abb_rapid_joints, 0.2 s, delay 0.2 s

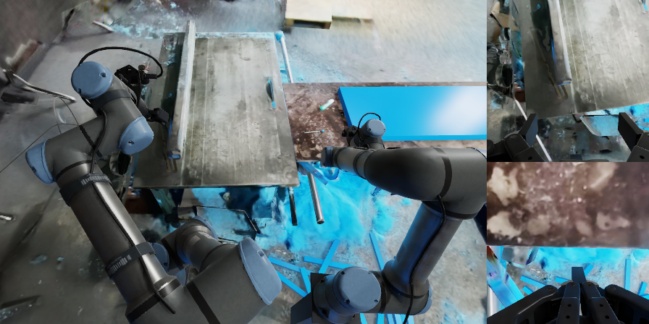R joints -86 -114 -116 -31 91 -7, 573 -385 689, 16 2 -99, 18 -98 1, 1. L joints -46 -54 -111 -85 71 40, 375 360 1088, 46 -2 -89, 1 -100 2, 88. Camera -179 24 1732, 56 4 -83, 10 -99 2
T_ROB_R: MoveAbsJ [-85.6,-113.6,-116.0,-30.8,90.9,-6.7], vmax, fine, tool0;
T_ROB_R: g_MoveTo 0.6;
T_ROB_L: MoveAbsJ [-45.7,-54.3,-110.8,-85.0,70.5,39.6], vmax, fine, tool0;
T_ROB_L: g_MoveTo 87.5;

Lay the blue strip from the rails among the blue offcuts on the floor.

T_ROB_R: MoveAbsJ [-78.3,-108.4,-117.9,-40.1,90.6,-20.1], vmax, fine, tool0;
T_ROB_R: g_MoveTo 47.8;
